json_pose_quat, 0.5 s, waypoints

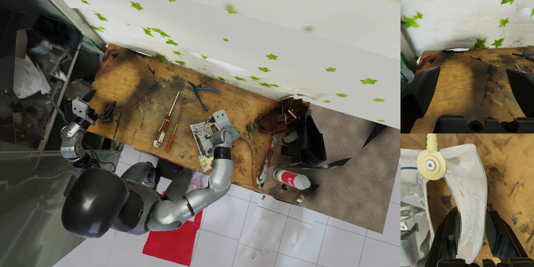R 329 -235 28, 12 11 -99, 62 -78 -1, 27. L 292 229 166, 94 -20 -28, -20 -98 3, 82. Camera 229 -167 940, 7 2 -100, 32 -95 0
{"right": {"position": [0.329, -0.235, 0.028], "rotation": [0.031, -0.941, -0.328, -0.075], "gripper": 0.027}, "left": {"position": [0.292, 0.229, 0.166], "rotation": [0.073, 0.797, -0.070, 0.595], "gripper": 0.082}}

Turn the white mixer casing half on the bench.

{"right": {"position": [0.327, -0.215, 0.031], "rotation": [0.043, -0.875, -0.478, -0.071], "gripper": 0.000}}
